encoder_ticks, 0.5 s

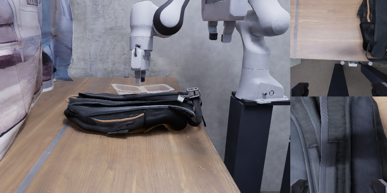R joints 18 17 -1 -132 19 151 56, 514 -87 131, 2 17 -99, -19 -97 -17, 78. L joints 1 -38 0 -158 0 120 44, 330 252 310, -1 0 -100, 3 -100 0, 78. Camera 520 858 341, -2 -96 -28, -100 2 0
2253,2240,2033,547,2266,3772,2686,78,2056,1616,2044,246,2043,3412,2550,78

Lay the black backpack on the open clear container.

2264,2282,2033,566,2279,3803,2693,78,2056,1616,2044,246,2043,3412,2550,78
